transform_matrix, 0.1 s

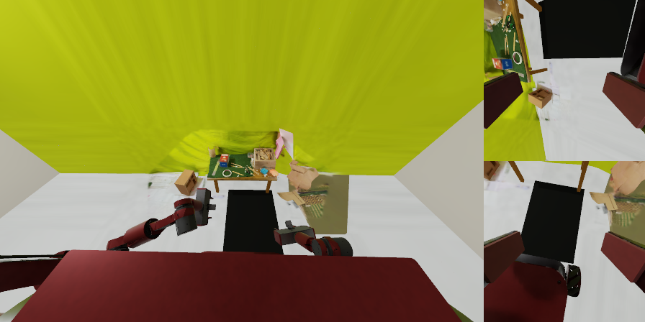R 369 -227 214, 52 9 -85, 18 -98 0, 92. L 449 174 275, 42 -10 -90, -91 0 -42, 91. Base. Camera 91 -1 965, 73 1 -68, 2 -100 1
right matrix: 0.838 0.178 0.516 0.369 0.153 -0.984 0.091 -0.227 0.524 0.002 -0.852 0.214; gripper: 0.092
left matrix: -0.045 -0.907 0.419 0.449 -0.995 0.001 -0.104 0.174 0.094 -0.422 -0.902 0.275; gripper: 0.091
base: 0.000 0.000 0.000

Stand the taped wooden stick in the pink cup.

right matrix: 0.838 0.180 0.515 0.369 0.154 -0.984 0.092 -0.227 0.523 0.003 -0.852 0.213
base: 0.010 -0.001 0.000
